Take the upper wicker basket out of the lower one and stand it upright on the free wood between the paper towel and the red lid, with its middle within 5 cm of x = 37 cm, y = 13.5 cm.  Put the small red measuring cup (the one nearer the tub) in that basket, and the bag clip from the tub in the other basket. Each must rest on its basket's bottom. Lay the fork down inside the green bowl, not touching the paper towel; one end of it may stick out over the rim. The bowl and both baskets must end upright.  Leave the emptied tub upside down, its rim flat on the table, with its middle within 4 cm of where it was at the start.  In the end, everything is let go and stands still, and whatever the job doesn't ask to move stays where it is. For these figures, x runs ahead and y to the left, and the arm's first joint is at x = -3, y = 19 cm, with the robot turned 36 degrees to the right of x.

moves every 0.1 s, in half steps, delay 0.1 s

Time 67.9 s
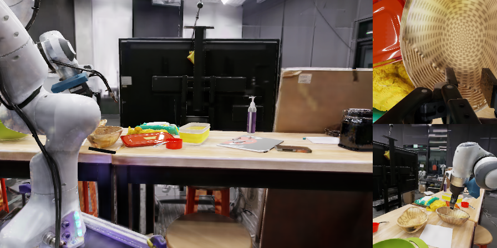C508 R405527498536591522407537495029e397441367

R580502497489502521500
R582506500491502520500
R582508500491502520500
R583510502491502520500
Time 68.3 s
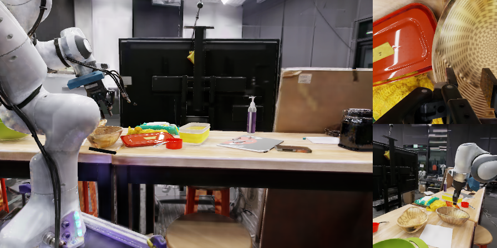C508 R418526497530594517405531498029e399441368

R583512502491502520500
R583512506492502521500
R584510508492500521500
R585510510491500520500
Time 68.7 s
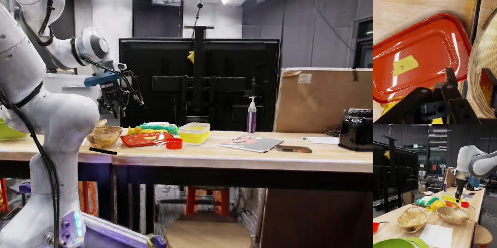C508 R432526496525596513403525500029e400440370

R586510511491502520500
R584510512491502520500
R587510513491502520500
R587512513491502520500
